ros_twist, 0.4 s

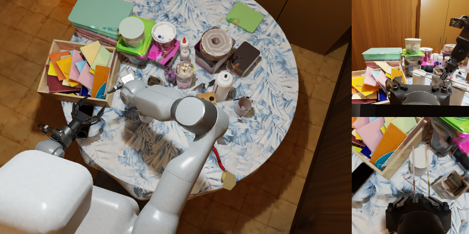R 494 68 120, 21 25 -95, 74 -68 -1, 15. L 415 195 198, 94 -19 -27, -19 -98 2, 89. Camera 89 -260 1391, 29 9 -95, 30 -96 0

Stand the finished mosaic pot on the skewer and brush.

right_twist: {linear: {x: -0.015, y: -0.019, z: 0.079}, angular: {x: 0.00, y: 0.00, z: 0.00}}
right_gripper: {position: 0.016}
left_twist: {linear: {x: 0.000, y: 0.000, z: 0.000}, angular: {x: 0.00, y: 0.00, z: 0.00}}
left_gripper: {position: 0.089}
